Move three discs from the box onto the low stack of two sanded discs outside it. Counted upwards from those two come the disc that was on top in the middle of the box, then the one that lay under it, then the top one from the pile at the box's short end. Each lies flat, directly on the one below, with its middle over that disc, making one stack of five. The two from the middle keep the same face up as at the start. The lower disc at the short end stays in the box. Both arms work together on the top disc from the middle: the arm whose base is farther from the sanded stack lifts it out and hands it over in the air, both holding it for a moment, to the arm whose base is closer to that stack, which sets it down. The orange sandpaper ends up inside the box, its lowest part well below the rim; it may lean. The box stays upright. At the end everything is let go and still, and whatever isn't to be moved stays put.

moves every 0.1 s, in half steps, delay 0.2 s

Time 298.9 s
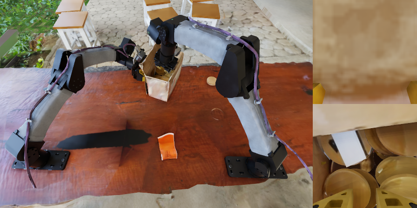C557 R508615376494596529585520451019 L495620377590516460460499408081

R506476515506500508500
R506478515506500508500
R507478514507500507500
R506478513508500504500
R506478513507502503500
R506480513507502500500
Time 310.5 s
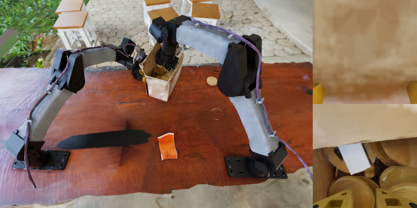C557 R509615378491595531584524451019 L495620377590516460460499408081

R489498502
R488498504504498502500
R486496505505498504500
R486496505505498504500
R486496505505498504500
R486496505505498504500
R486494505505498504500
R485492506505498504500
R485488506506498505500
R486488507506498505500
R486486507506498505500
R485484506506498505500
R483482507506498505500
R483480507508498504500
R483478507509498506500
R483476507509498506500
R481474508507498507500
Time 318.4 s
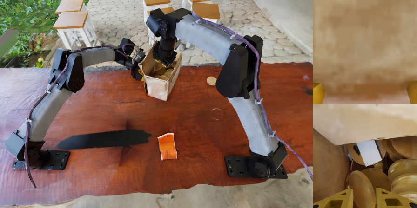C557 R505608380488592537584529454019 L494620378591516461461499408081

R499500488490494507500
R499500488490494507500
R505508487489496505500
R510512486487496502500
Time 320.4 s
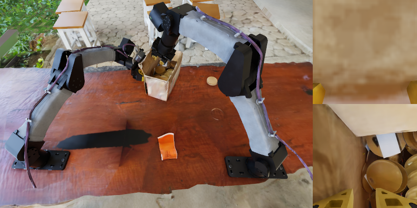C557 R501604380475591533582538457019 L494620378591516461461499408081

R517512496497502492500
R512510499498502494500
R510508500 L495502503
R506504501 L495502503
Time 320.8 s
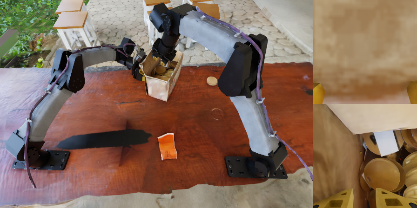C557 R502605379476592531582536456019 L494619377590516460460499408081

R506504501 L495502503
R504502502 L495502503
R504502502 L495502503
R504502502 L495502503
R504502502 L495502503
R502500503 L495502503
R501496504 L497502502
R501496504 L497502502
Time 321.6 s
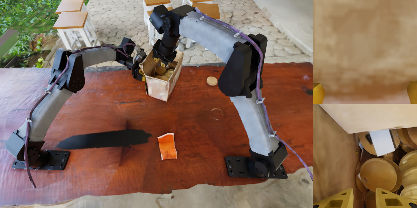C557 R503606378477593530583535456019 L495619377590516460460499408081

R499496503 L497502502
R506500501502502496500 L497502502
R512506499502504492500 L497502502
R518512497499506488500 L497502502
R523516494498506487500 L497502502
R523520491495506486500 L496502501
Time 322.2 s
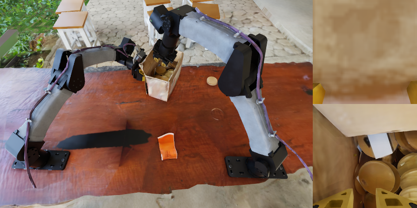C557 R504606379480593532583534455019 L495619377590516460460499408081

R522524490495506486500 L497502502
R516518491496504491500 L497502502
R513520491496504491500 L496502501
R512518492497504492500 L496502501
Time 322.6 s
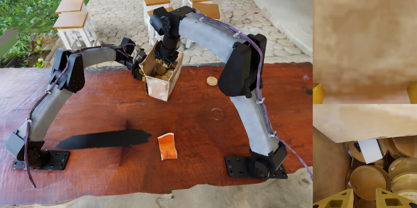C557 R507608378485594532584529454019 L495619377590516460460499408081

R510514493497504495500 L496502501
R512516492495504493500 L498502501
R510510493498504494500 L498502501
R510510493498504494500
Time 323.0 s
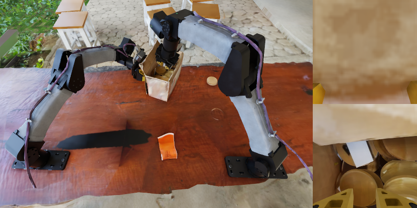C557 R508611378489595531585525453019 L494619377590515460460499408081

R508510494497504495500
R504504495
R502502496
hold
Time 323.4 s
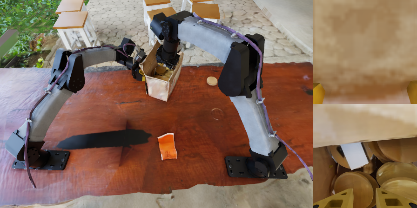C557 R510612378491595530585523452019 L494620377590515460460499408081

hold
R501504497
R501506497
R501508497
R501510497
R501514497
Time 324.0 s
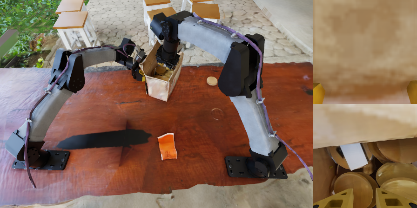C557 R510612378491595531585523452019 L494620377590515460460498408081

R499514496
R499512498
R496510501
R492508503
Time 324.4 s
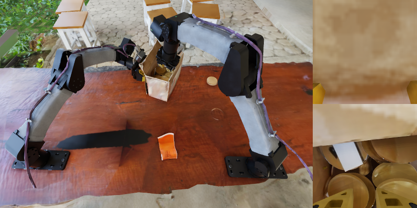C557 R510614377493595529585521451019 L494620377590515460460498408081

R492510503
R492512503
R489512502
R489512502
R491512504
R489512502
R489512502
R489512502
R491512504
R492512503
R495512503
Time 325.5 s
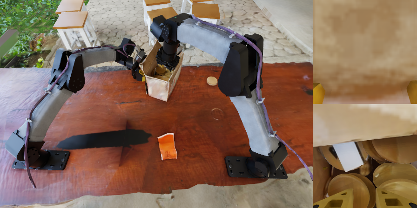C557 R510614377492595529584522451019 L494620377590515460460498408081

R498512501
R500508500
R500506500
R502504499
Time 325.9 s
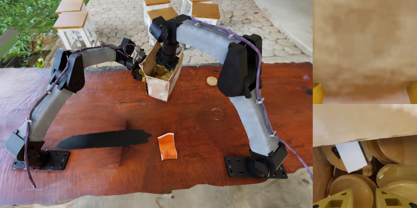C557 R509615377492595530584523451019 L494620377590515460460498408081

R503504498
R503504498
R503504498
R503504498
R503504498
R502504499
R502504499
R502502499
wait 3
R502502499
hold
R498502501
R497500502501500502500
R497500502
R494498502504500502500
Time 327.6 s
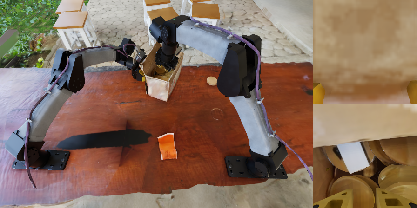C557 R508615378491595531584523451019 L494620377590516460460499408081

R494498502
R494498502
R492498503505500504500
R491498504505500504500
R486498505505498504500
R485496506506498505500
R485496506506498505500
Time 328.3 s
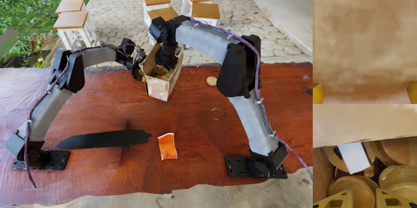C557 R508615378492595531584523452019 L494620377590516460460499408081

R486496505506498505500
R485494506506498505500
R485492506505498507500
R485490506505498507500
R485488506506498508500
R485484506506498508500
R485482506506498508500
R482480505506498508500
R482478505506498508500
R482476505507498510500
R482474505507498510500
R480472506508498509500
R479470505508498509500
R477468506508498509500
R477466506508498509500
R477464506508498512500
R477462506509498513500
R476460507507498514500
R476458507507496517500
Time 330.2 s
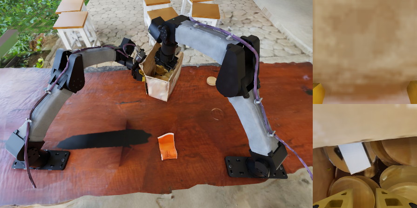C557 R508615378492595531584523452019 L494620377590516460460499408081

R473456507507496517500
R473454507506496520500
R471452508506496520500
R472452509508496522500
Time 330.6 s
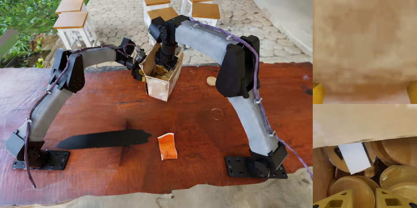C557 R508615378492595531584523452019 L494620377590516460460499408081

R471450510506496523500
R471450510507496524500
R470446513507496524500
R469446514508496526500
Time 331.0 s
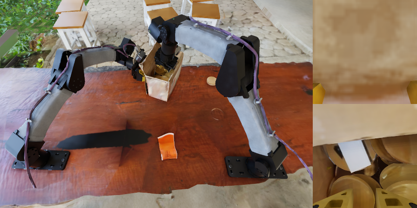C557 R508615378491595530584523452019 L494620377590516460460499408081

R469446514507494527500
R467446516508494529500
R467446516506494530495
R464444515506492530495
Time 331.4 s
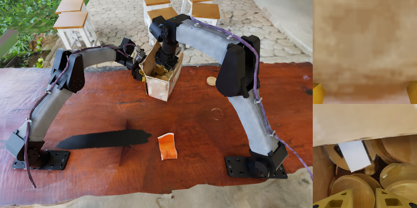C557 R508615378489595528584524451019 L494620377590516460460499408081

R464442515507492532500
R461442517508490533500
R459442518508490533500
R459442518510490532500
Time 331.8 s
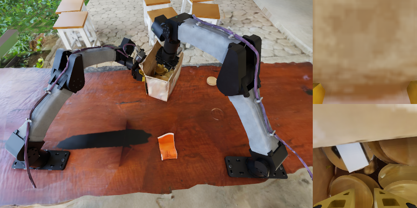C557 R508615377486596525583525450015 L494620377590516460460499408081

R458440520510490532500
R458440520511488534500
R458440520510488532500
R456442518512490531500
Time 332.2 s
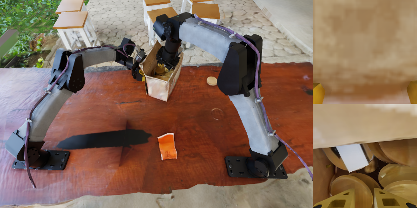C557 R508615377483596523582526450015 L494620377590516460460499408081

R456442518513490530500
R459446518514492527500
R460446520514492527500
R459446518514492527500
